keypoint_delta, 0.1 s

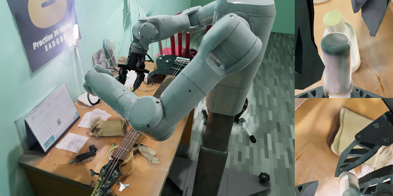R -83 611 954, -27 89 -36, -88 -38 -29, 52. L -108 667 940, 27 75 60, 80 18 -58, 15. Camera 775, 0 57 82, 100 0 0

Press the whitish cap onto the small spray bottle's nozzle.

R505467510523510507476489491 L500500500488497510513503492
